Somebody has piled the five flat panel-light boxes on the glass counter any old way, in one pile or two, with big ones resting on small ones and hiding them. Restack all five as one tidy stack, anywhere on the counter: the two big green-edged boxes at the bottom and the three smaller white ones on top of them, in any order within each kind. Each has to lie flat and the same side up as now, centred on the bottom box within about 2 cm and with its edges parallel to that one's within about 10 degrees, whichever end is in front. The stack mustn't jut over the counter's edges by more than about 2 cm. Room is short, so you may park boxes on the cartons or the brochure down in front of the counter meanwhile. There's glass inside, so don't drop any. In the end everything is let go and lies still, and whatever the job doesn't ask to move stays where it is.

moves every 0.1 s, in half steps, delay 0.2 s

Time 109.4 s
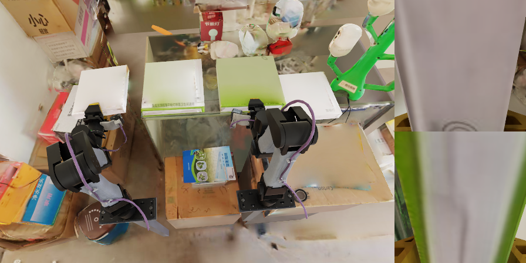C561 R554705396498524597499403524053 L398685383493502600502600499031

R500496502
hold
hold
hold
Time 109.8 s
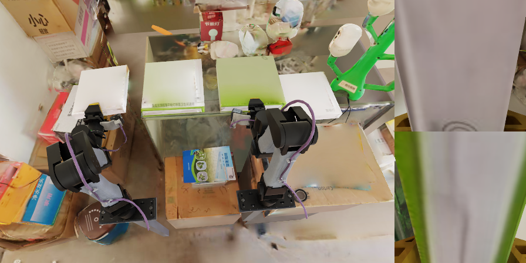C561 R554705396498523597500403523052 L398685383493502600502600499031

R500504502500500500540
R501508504498500498540
R501520504494500499529
R502536502486500498500
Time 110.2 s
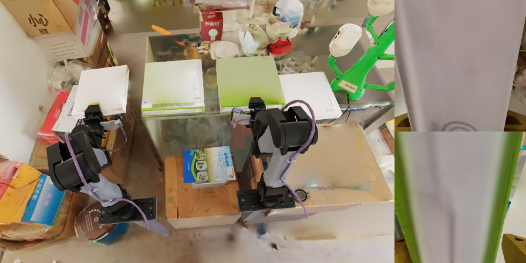C561 R554703397498521598500402521077 L398685383493502600502600499031

R502542502483500497500
R501546504483500497500
R503544504483500497500
R503542504485500496500
R503540491485502496500
R503538481487502496500
R503538479487500496500
R501542471485500496500
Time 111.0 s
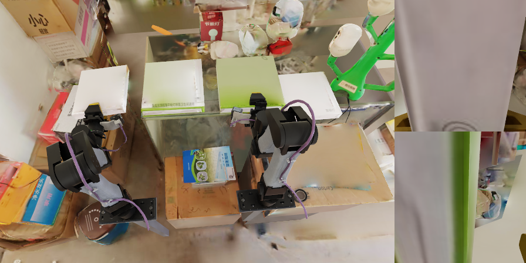C561 R554702397498519598501402519093 L398685383493502600502600499031

R501550467481500497500
R500556464479500495500
R501554465477498496500
R500550472479498495500
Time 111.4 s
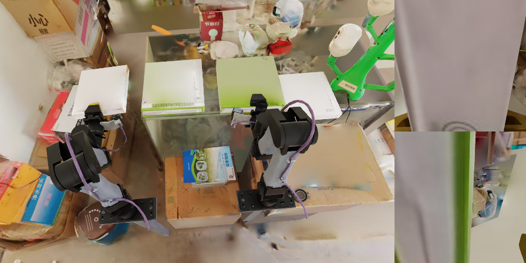C561 R554701395498516599501401516093 L398685383493502600502600499031

R503548479479500495500
R510552484479500495500
R510552486479500495500
R508552485479500495500
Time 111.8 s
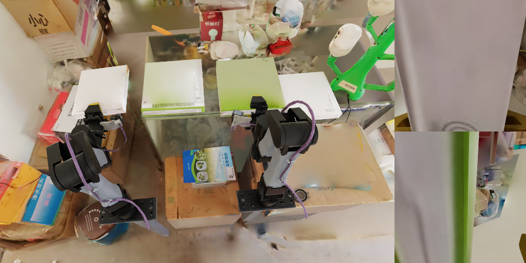C561 R554701394498517598501402517093 L398685383493502600502600499031

R506552485479500495500
R506552485479500495500
R506552485479500495500
R506552485479500495500
R506550485479500495500
R502548486481498497500
R500546488481498497500
R498542490481498497500
R499536492485498496500
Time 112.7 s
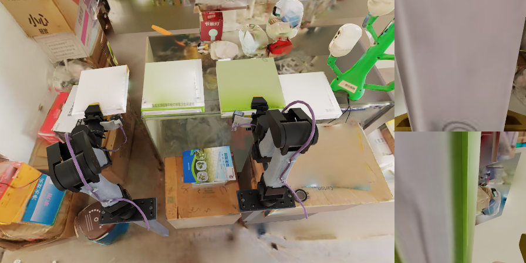C561 R555703393499519598501402519093 L398685383493502600502600499031

R499530492487498496500
R499522494489498498500
R499514496494498499500
R500506498
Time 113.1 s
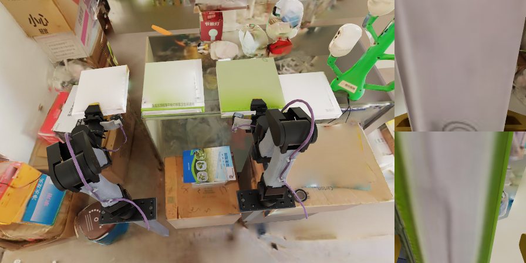C561 R555706392499524597500403524093 L398685383493502600502600499031

hold
hold
hold
R499496516504500499500
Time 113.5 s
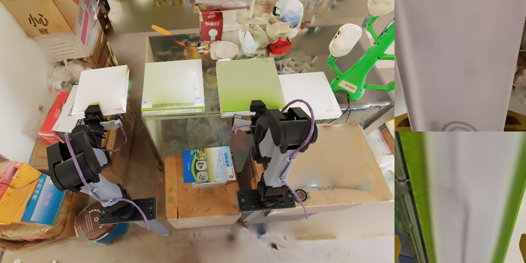C561 R555708392498526596499404526093 L398685383493502600502600499031

R497494529506500501500
R497492545508500501500
R495480558514500500500
R497474545514500500500
R498474527510500500500
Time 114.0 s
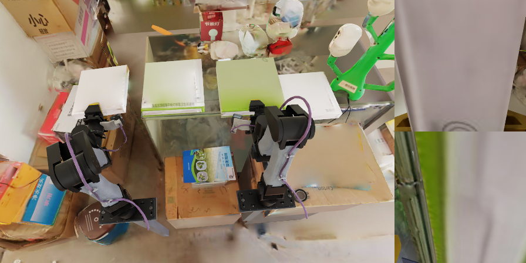C561 R555711393498529596499404529093 L398685383493502600502600499031

R498470514510500500494
R498468514510500500494
R498466512508500501494
R498466512508500501500
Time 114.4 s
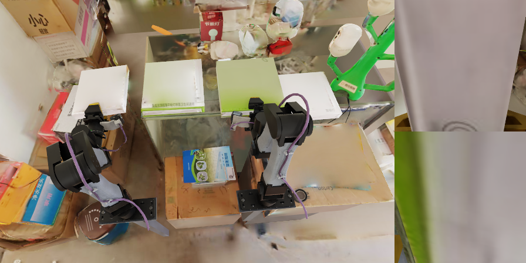C561 R555711397498527596499404527089 L398685383493502600502600499031

R498452512510500500460
R498444512512500502460
R499442508512500502460
R499454504506500501460
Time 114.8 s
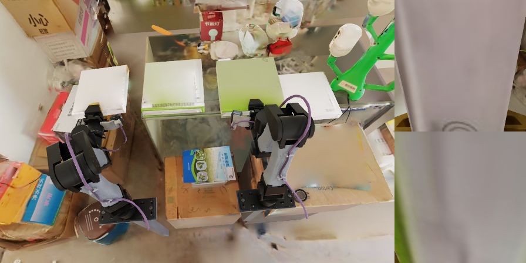C561 R554708397498525597499403525060 L398685383493502600502600499031

R499448504508500501460
R499444504510502500460
R500440502512502502460
R500434500514502502460
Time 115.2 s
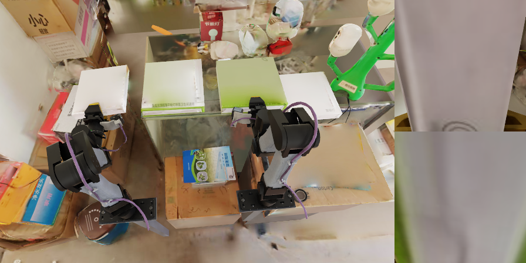C561 R554702397498523597499403523052 L398685383493502600502600499031

R502418498521502503490
R500404498527502502490
R500410500527502502490
R499416506527502502490
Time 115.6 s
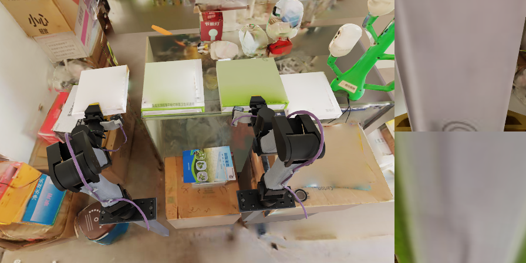C561 R554700396498524597499403524051 L398685383493502600502600499031

R500422510529502503490
R500422512529502503490
R500422512529502503490
R500422512529502503490
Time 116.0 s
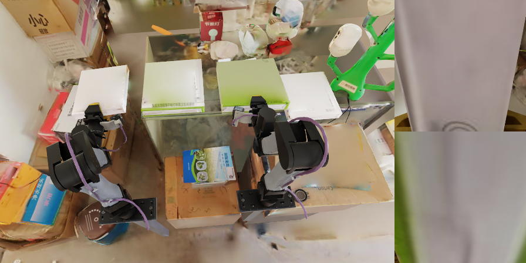C561 R555698395498525597498403525050 L398685383493502600502600499031

R500426512529502503490
R502434512525502502490
R502444512523502502490
R500448512521502503490
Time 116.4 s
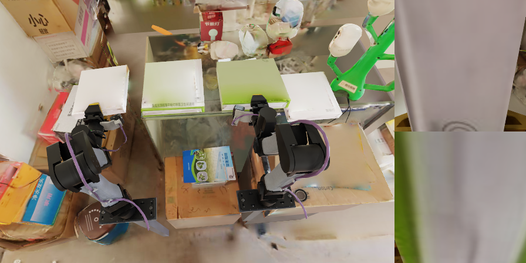C561 R555696395498522597499402522048 L398685383493502600502600499031

R500454512519502503490
R500456512519502503490
R500458510519502503490
R500458510518502501490
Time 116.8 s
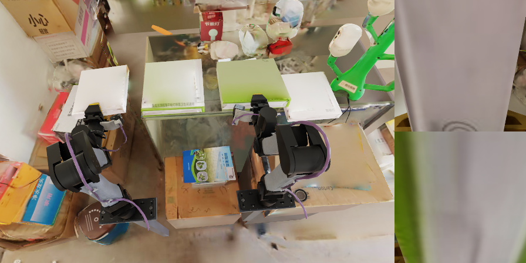C561 R555694395498521598499402521047 L398685383493502600502600499031

R500458510516500501490
R500460510516500501490
R498462511516498501490
R497462509516498501490
R497464509514498502490
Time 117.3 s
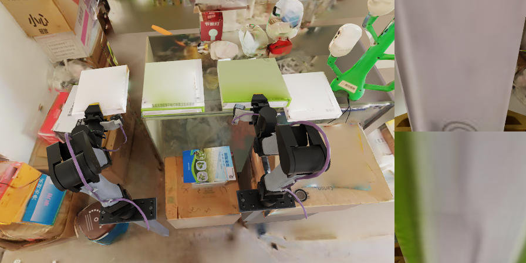C561 R555694395499520598499402520047 L398685383493502600502600499031

R497468507514498502490
R499470504512498502490
R499472504512500500490
R501474504512500500490
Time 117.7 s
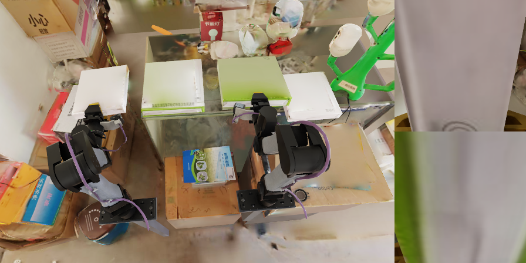C561 R555693396499519598499402519047 L398685383493502600502600499031

R501474504512500500490
R498474502512500500490
R501474504512500500490
R500474502512500500490
R500474502512500500490
R500474502512500500490
R500474502512500500490
R501474504512500500490
R496458503516506499490
R492442501522512500490
R462436502524512500490
R441436501524514500490
R441444501523512502490
R441454501519512503490
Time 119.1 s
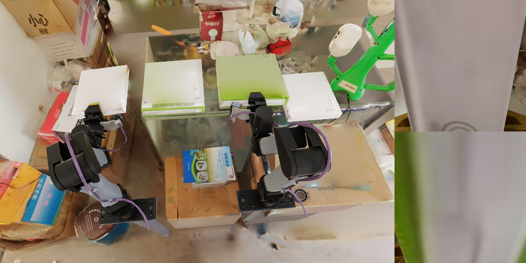C561 R552690396500516599498401516047 L398685383493502600502600499031

R445466501515514504490
R444478503511516504490
R438490504507512505490
R434504503503512504490
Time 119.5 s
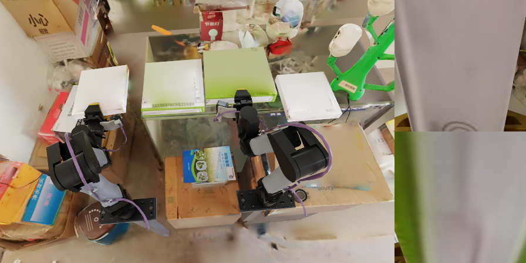C561 R536684395499509600497400509047 L398685383493502600502600499031

R435512500500510502490
R433512501500510502490
R431512501502510502490
R431512501502510502490
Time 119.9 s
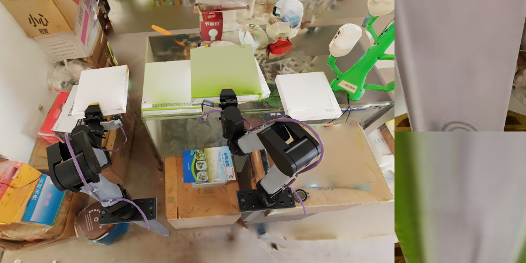C561 R522682395497507600497400506047 L398685383493502600502600499031

R429514501502510502490
R429518499502510502490
R433522499502510502490
R431530499502508500490
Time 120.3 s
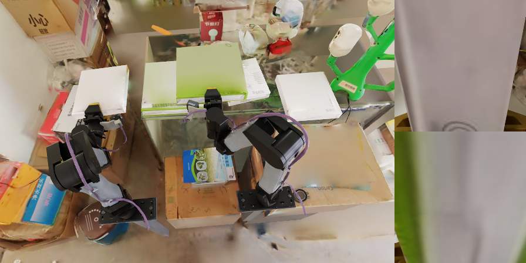C561 R508681395496504600498400504047 L398685383493502600502600499031

R431536497501508496490
R429540497499508494490
R426544496499506492490
R426548496498506490490
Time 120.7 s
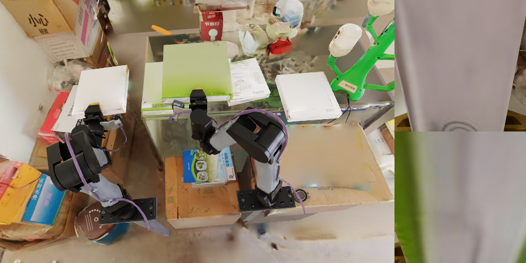C561 R494681395497500600502400500047 L398685383493502600502600499031

R431552497498506488490
R457552497496506486490
R467558495494504485490
R473562496491504483490
